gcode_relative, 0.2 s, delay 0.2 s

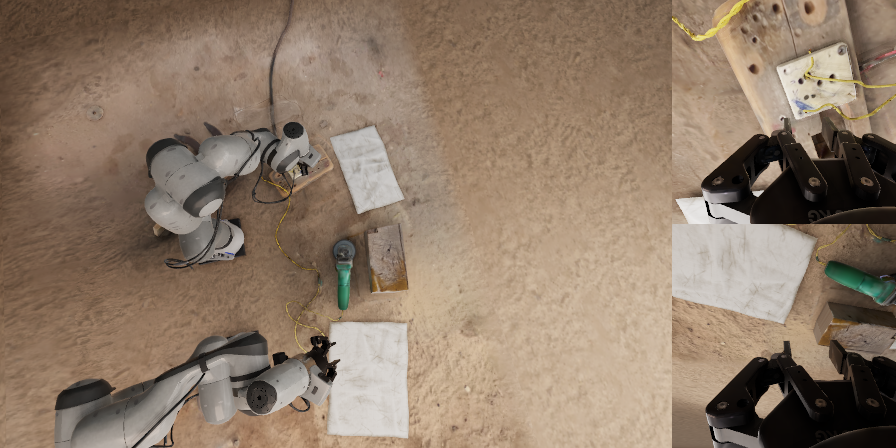R 379 -251 382, 46 -2 -89, -3 100 -4, 47. L 403 481 88, 0 0 -100, 2 100 0, 39. Camera 431 -49 1406, 4 18 -98, 98 -22 0

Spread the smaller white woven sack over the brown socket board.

T1 G91 G1 X14.6 Y24.9 Z-11.9 A0.4 B0.6 C0.0 S38.3
T2 G91 G1 X0.6 Y0.2 Z8.2 A0.0 B0.0 C0.0 S38.5
